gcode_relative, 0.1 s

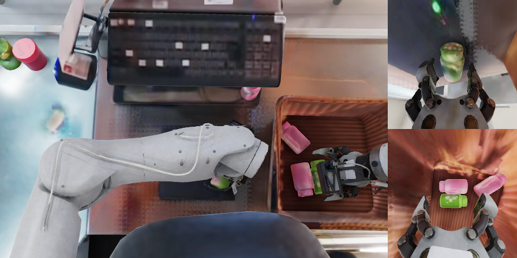R 277 -308 98, -5 57 -82, 100 9 0, 109. L 296 -76 26, -8 5 -100, -50 -87 0, 73. Camera 193 7 958, 24 -1 -97, -4 -100 0

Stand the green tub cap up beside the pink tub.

T1 G91 G1 X0.0 Y0.0 Z0.0 A0.0 B0.0 C0.0 S110.1
T2 G91 G1 X-0.3 Y0.2 Z-1.8 A0.0 B0.0 C0.0 S33.8
